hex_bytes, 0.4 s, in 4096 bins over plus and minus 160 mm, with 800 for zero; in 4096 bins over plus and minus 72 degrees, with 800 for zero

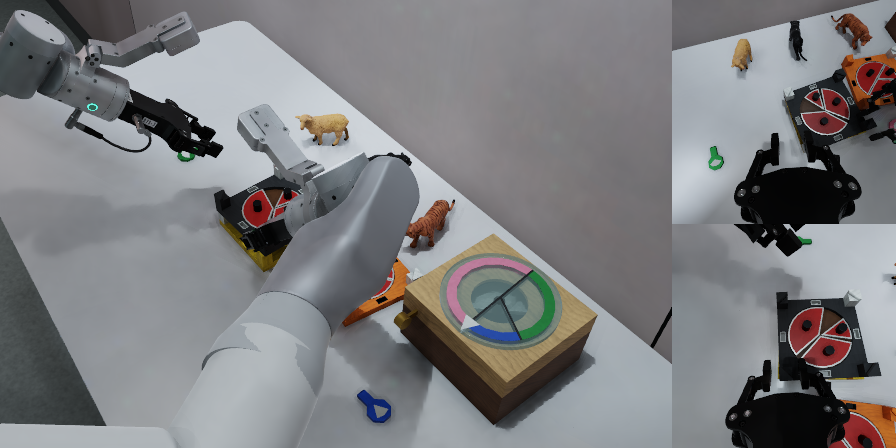R -96 645 640, -46 70 54, 76 0 65, 32. L -178 580 752, 68 67 29, 38 1 -92, 29. Camera 717, 0 70 71, 100 0 0

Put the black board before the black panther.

7B08058468008008008D6800800800800800800931
